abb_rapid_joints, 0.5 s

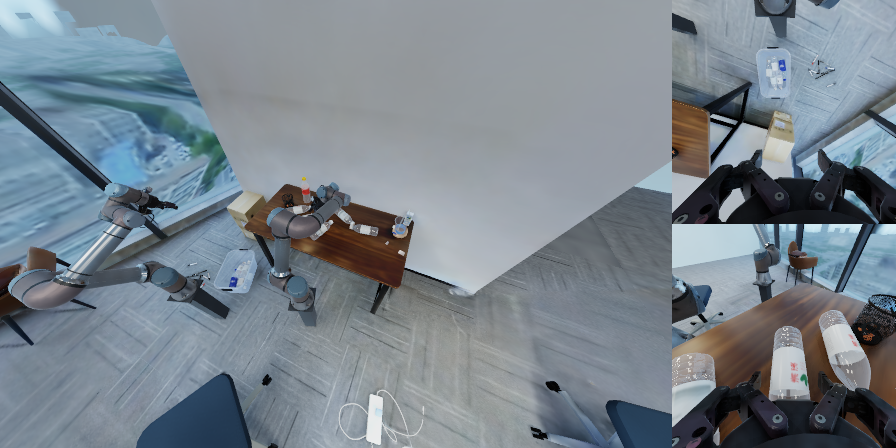R joints 65 -69 82 -71 -64 36, 555 -396 54, -24 59 -77, 93 37 0, 88. L joints 72 -127 111 -101 -82 -16, 370 469 261, 48 0 -88, -2 100 -1, 87. Camera -422 -669 1125, 65 5 -76, 7 -100 0
T_ROB_R: MoveAbsJ [65.0,-68.6,81.6,-71.0,-63.8,35.8], vmax, fine, tool0;
T_ROB_R: g_MoveTo 87.6;
T_ROB_L: MoveAbsJ [72.4,-126.6,110.9,-101.5,-81.8,-16.3], vmax, fine, tool0;
T_ROB_L: g_MoveTo 87.3;

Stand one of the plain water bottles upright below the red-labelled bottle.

T_ROB_R: MoveAbsJ [65.1,-68.0,83.0,-72.9,-63.7,35.9], vmax, fine, tool0;
T_ROB_R: g_MoveTo 87.2;
T_ROB_L: g_MoveTo 87.4;
